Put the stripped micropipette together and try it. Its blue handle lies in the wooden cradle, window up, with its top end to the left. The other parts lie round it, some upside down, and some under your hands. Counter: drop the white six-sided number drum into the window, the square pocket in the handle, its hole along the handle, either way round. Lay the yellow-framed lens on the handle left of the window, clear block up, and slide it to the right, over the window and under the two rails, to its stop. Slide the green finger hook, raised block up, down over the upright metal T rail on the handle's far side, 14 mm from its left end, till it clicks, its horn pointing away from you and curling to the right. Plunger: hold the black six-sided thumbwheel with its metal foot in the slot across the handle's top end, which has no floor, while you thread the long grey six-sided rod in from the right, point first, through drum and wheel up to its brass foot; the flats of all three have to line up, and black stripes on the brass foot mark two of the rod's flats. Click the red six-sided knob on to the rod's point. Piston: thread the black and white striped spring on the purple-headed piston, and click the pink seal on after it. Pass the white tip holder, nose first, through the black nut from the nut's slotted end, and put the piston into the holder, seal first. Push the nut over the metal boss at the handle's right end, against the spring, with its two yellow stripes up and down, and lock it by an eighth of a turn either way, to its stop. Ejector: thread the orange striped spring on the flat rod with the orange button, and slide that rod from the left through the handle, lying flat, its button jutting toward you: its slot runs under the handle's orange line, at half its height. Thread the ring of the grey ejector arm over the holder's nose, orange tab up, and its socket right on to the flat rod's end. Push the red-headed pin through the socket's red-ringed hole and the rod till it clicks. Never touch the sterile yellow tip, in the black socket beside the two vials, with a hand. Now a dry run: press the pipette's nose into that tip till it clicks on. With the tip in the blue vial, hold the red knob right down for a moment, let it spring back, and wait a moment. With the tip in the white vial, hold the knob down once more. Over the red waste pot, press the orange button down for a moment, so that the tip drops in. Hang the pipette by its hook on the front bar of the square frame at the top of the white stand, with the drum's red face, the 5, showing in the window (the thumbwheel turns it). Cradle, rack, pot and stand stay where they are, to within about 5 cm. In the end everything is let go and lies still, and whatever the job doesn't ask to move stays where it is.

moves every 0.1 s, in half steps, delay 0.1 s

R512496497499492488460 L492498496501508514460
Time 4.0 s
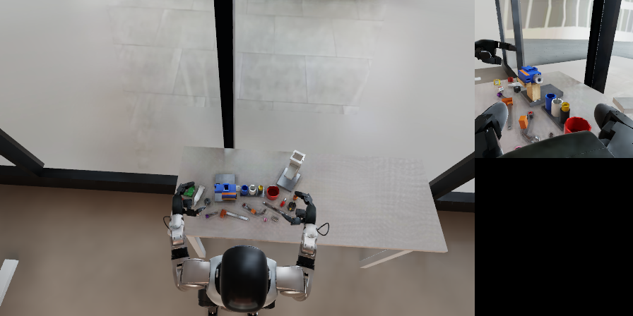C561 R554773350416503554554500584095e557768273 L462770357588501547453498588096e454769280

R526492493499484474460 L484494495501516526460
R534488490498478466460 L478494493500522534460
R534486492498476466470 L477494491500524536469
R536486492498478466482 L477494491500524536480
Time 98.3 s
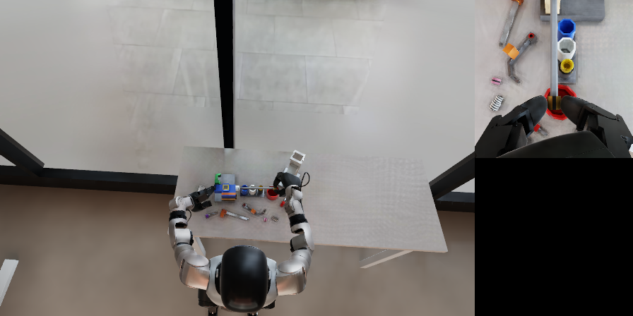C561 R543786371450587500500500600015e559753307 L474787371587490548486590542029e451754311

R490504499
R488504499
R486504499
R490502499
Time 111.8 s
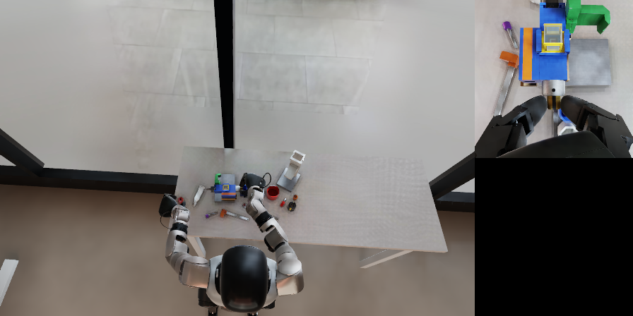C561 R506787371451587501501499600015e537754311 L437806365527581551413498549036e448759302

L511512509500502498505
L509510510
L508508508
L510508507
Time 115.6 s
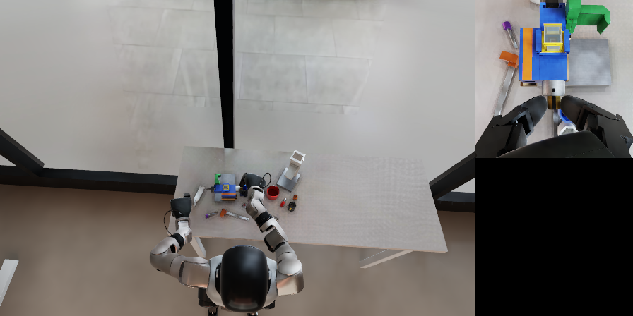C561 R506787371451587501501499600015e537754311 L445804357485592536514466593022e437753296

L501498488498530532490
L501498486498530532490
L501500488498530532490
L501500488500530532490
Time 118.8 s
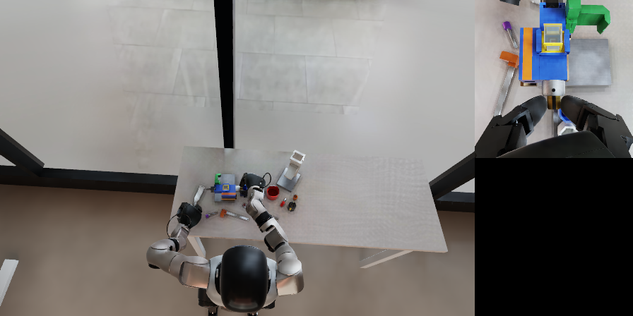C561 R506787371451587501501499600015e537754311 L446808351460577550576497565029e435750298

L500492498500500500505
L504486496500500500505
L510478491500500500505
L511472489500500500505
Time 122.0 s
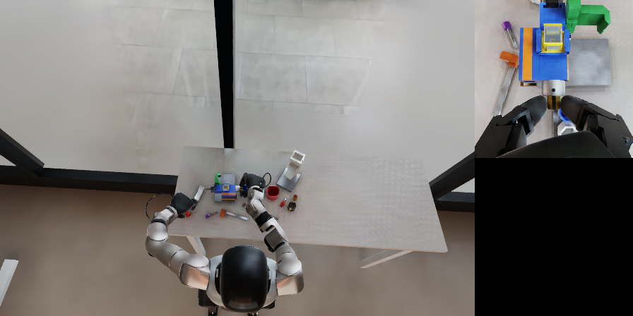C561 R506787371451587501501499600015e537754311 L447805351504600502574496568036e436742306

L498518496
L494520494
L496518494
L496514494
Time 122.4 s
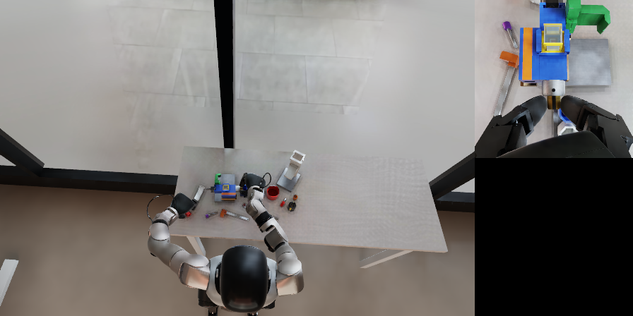C561 R506787371451587501501499600015e537754311 L447807351504600502573495568036e437744306

L496512494
L496510494496500500472
L498508492496500500472
L498506492498500502481
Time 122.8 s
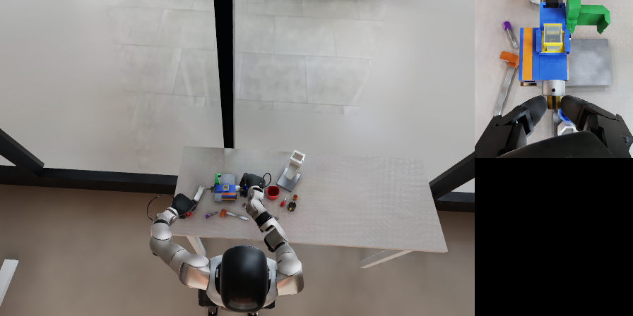C561 R506787371451587501501499600015e537754311 L447808351504600502573496568023e438745307

L498504494498500502491
L496504496498500502491
L496504496498500502491
L496504496
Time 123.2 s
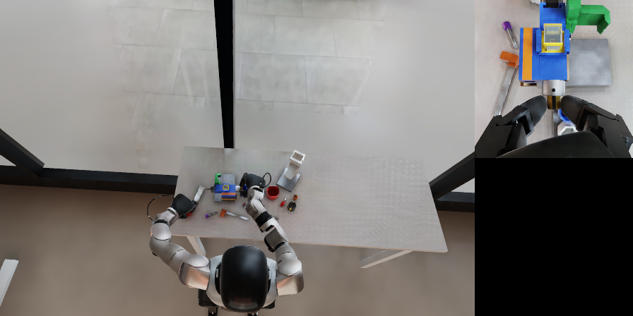C561 R506787371451587501501499600015e537754311 L447808351504600502573496568023e438745306

L500504496
L498504496
hold
hold
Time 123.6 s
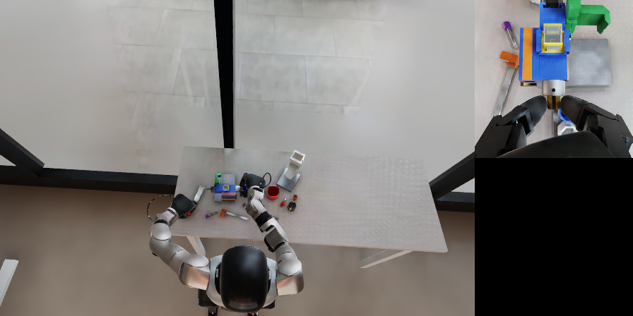C561 R506787371451587501501499600015e537754311 L447808351504600502573496568023e437745306

hold
L502484504500486500490
L507466510500474500490
L523452521500464496490
L538442542506462492490
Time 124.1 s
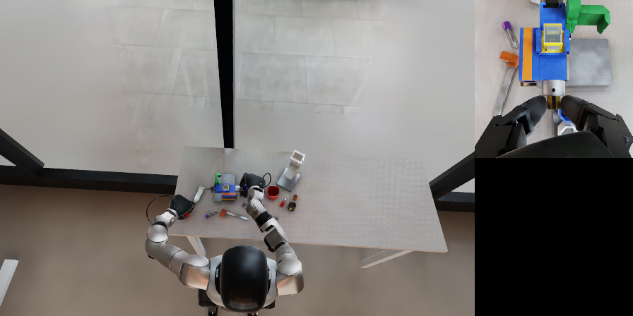C561 R506787371451587501501499600015e537754311 L445807350500600499567500575023e435742304

L537446546506460494490
L531444550508460496490
L527444553508460496490
L527444553508460496490
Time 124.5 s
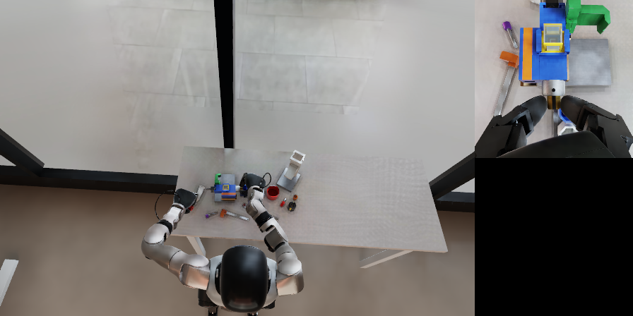C561 R506787371451587501501499600015e537754311 L450800356501600500547500588023e433739304

L527446555508460496490
L531448552508460498490
L533448550508460498490
L533448548508460498490
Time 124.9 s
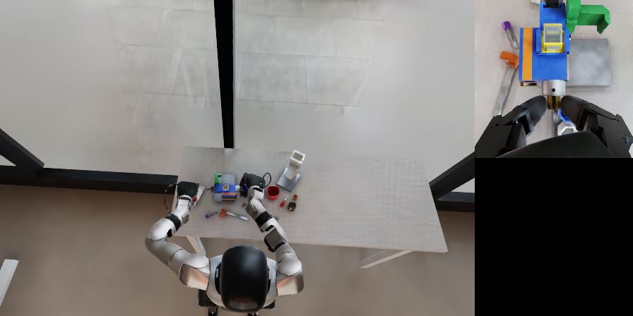C561 R506787371451587501501499600015e537754311 L455793364501600501524499597023e436740308

L528458537508468498490
L519468525508478500490
L517474519508486500490
L523472519508490498490
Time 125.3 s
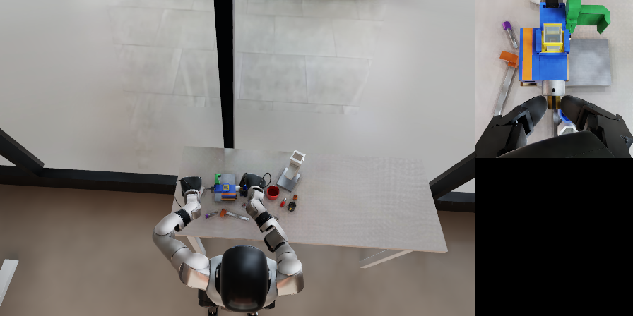C561 R506787371451587501501499600015e537754311 L459790368500600501505499600023e441741313

L525472521510490497490
L523474519510490497490
L517476517508494498490
L511476517508498498490
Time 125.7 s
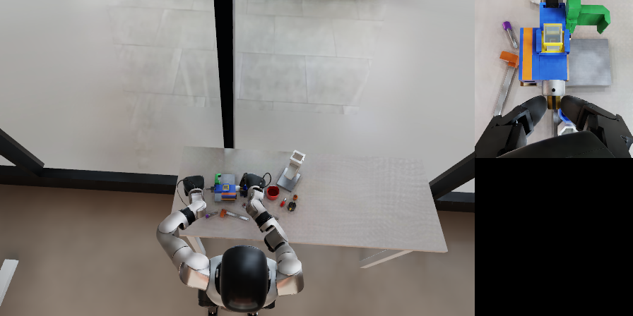C561 R506787371451587501501499600015e537754311 L461789368500600501499499600023e443742314

L509478516508502498490
L511480515508502498490
L511480515510504497490
L511480515510504497490
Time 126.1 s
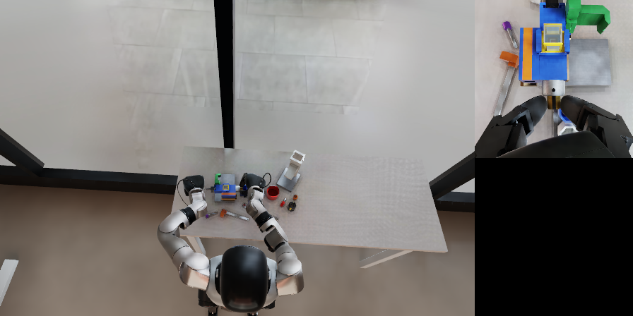C561 R506787371451587501501499600015e537754311 L461788369500600501497499600023e444742315

L509482512508504500490
L504488508
L502492506
L498496502
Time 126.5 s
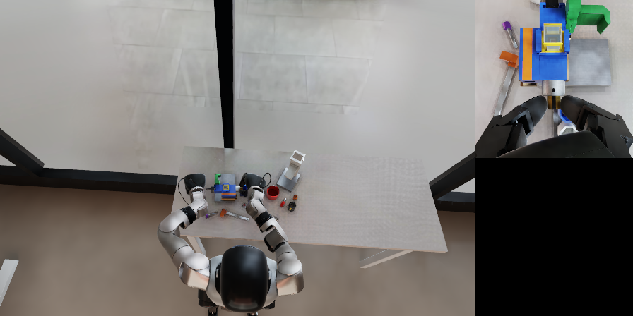C561 R506787371451587501501499600015e537754311 L463786370501600504499496600023e444741315

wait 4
L502500502500498498490
L506500502500496496490
L508500502
L512502499
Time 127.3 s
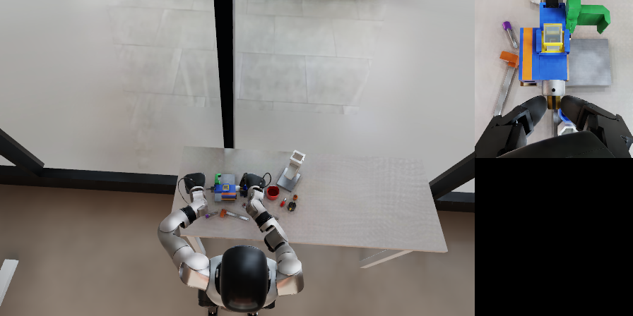C561 R506787371451587501501499600015e537754311 L463786371501600505498495600023e444741315

L512504499
L512504499
L512504499
L512502497
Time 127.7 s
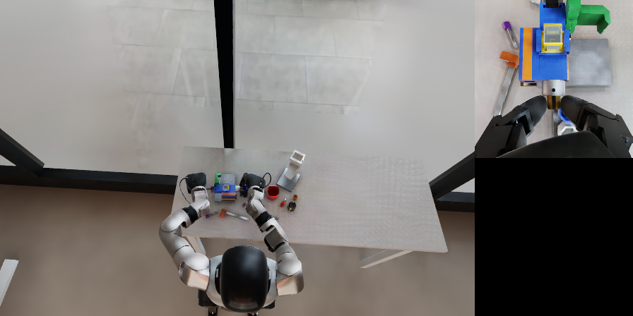C561 R506787371451587501501499600015e537754311 L465786371502600505497495600023e445742316

L512502497
L514504497
L512504497
L510504497
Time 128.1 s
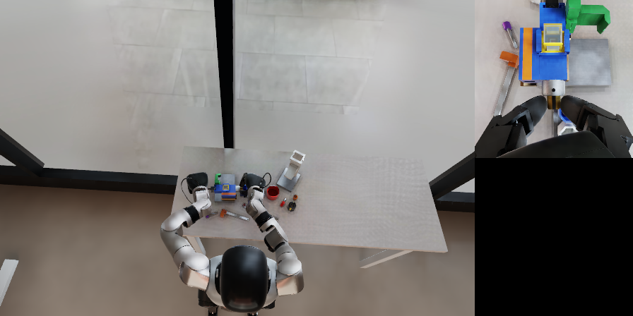C561 R506787371451587501501499600015e537754311 L466786371502600505496495600023e446742316

L506502500
L506502500
L506502500
L506502500
L504502500
hold
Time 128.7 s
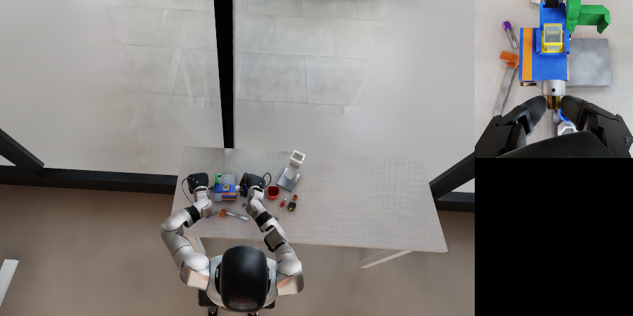C561 R506787371451587501501499600015e537754311 L466786371501600505496495600023e447742317

hold
L506500498
L510500499
L512500499
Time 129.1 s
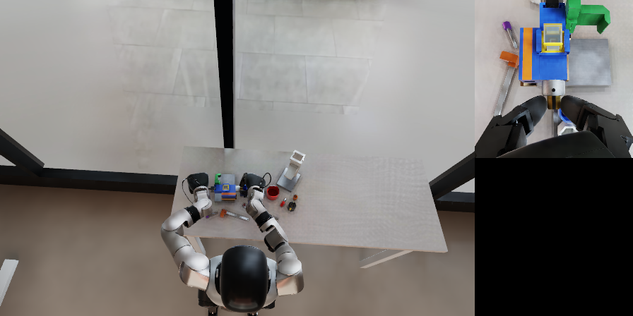C561 R506787371451587501501499600015e537754311 L467786371502600505497495600023e447742317

L510502499
L506502500
L508500500
L506500498
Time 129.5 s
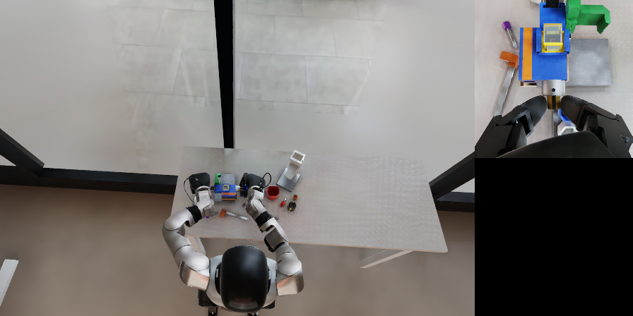C561 R506787371451587501501499600015e537754311 L468786371501600505496496600023e448742317

L506500498
L506500500
L506502500
L506502500
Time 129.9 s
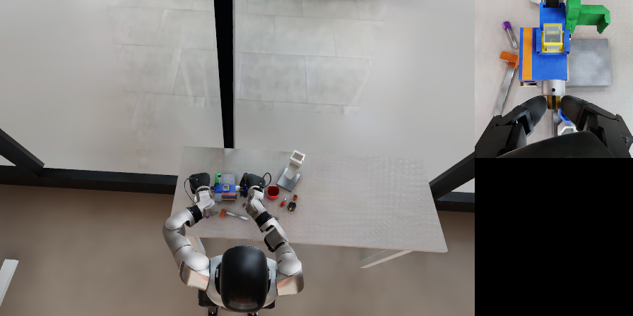C561 R506787371451587501501499600015e537754311 L468786371501600505496495600023e448742317

L506500500
L504502500
L504502500
L504500500
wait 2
R500500500500498500515 L502500500500500500515
R498500498500498500515 L502500500500500500515
R500492498500498500511 L502494498500500500511
R506486500500502498507 L490486499500496502507
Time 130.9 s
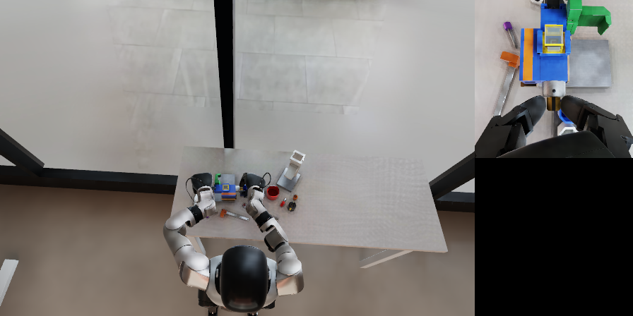C561 R506786370451587501500499600017e537754311 L471786371503600504499496600025e449742318

R508476500500500500506 L484474501502494504506
R514470501500502498506 L482466501502494504505
R532472490502508498511 L481456489502488494500
R551480479502516498511 L481448477503482484500
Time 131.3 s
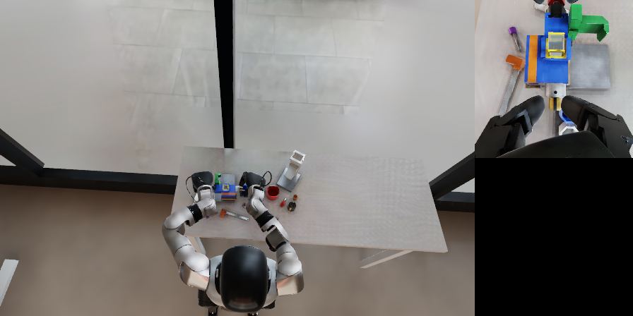C561 R506783370450587500499500600019e539755311 L471781370503600505499495600027e447741317

R562500467502520498509 L482468457503480476500
R566516460500520500508 L483492445503478476500
R566524460500520500506 L481504443505480478500
R566524462500522500506 L481512453509478477500
